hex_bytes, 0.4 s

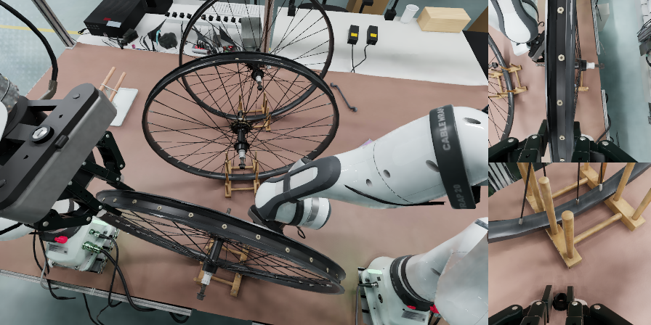R 56 815 152, -36 86 -37, -70 2 72, 19. L -191 325 118, 22 97 -5, -27 1 -96, 30. Camera 839, 0 87 49, 100 0 0

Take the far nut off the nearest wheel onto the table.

7F9800808800800800FF1800800800800800800FF4
